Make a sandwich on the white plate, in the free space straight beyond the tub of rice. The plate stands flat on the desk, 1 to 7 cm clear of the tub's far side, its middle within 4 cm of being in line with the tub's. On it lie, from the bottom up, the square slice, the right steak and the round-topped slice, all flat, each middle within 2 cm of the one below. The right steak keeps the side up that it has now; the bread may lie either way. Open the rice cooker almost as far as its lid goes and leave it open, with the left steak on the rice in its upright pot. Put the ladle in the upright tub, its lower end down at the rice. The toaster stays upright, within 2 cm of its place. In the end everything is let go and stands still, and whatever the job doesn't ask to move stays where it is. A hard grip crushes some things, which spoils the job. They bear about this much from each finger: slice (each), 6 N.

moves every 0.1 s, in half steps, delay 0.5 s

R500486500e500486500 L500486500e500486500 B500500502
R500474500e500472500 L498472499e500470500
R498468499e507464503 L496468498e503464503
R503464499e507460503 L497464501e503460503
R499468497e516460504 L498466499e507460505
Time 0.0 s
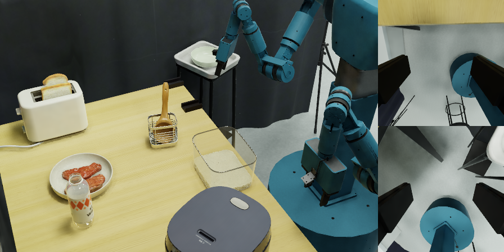C539 R534785698478597491534516593072e586775691 L594767498500600502461499592073e640748493 E500536

R501466498e516456504 L500462500e507458505
R502466501e509458504 L499464502e503460503
R502466501e504460502 L497464501e501462503
R501466498e500462500 L498464499e500464500
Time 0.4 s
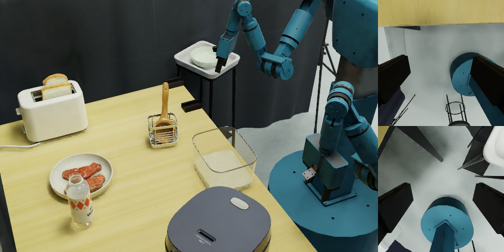C539 R534780698478597491534516593072e584771690 L595762498500600502462499592073e639744492 E500536

R499468497e507462503 L498466499e503464503
R502464501e507458503 L497464501e503460503
R502464501e502462501 L497464501e502462501
R498468499e509462504 L498466499e505462504
